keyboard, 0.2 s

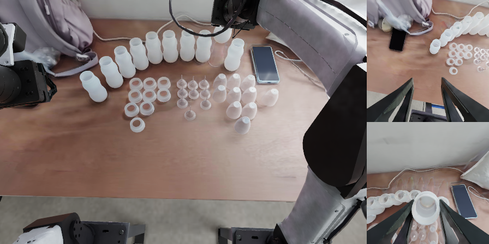R 117 368 488, 2 69 72, 99 8 -10, 47. L -291 335 233, -9 86 49, 98 0 18, 52. Camera 564, 0 90 43, 100 1 0

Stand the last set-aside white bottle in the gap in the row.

R> d1 f1 x28
